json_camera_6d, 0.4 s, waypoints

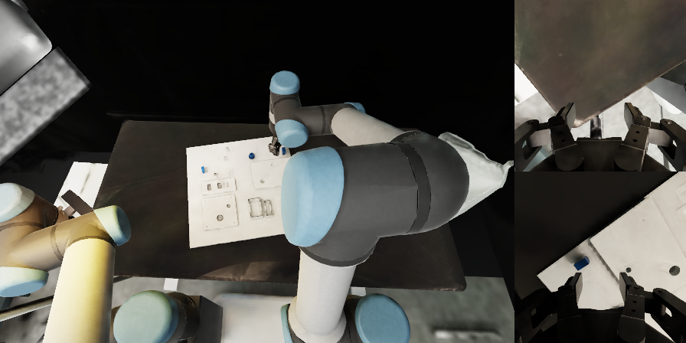R 76 -87 979, 1 49 87, -45 78 -44, 44. L -452 196 761, 2 49 87, 80 51 -30, 58. Camera 894, -2 -49 -87
{"right": {"position": [0.076, -0.087, 0.979], "rotation": [0.895, 0.382, -0.232, -0.447, 0.781, -0.437], "gripper": 0.044}, "left": {"position": [-0.452, 0.196, 0.761], "rotation": [0.594, -0.707, 0.384, 0.804, 0.510, -0.304], "gripper": 0.058}}

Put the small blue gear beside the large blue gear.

{"right": {"position": [-0.023, -0.084, 0.998], "rotation": [0.805, 0.509, -0.303, -0.593, 0.704, -0.391], "gripper": 0.044}, "left": {"position": [-0.452, 0.196, 0.762], "rotation": [0.594, -0.706, 0.386, 0.804, 0.511, -0.303], "gripper": 0.058}}
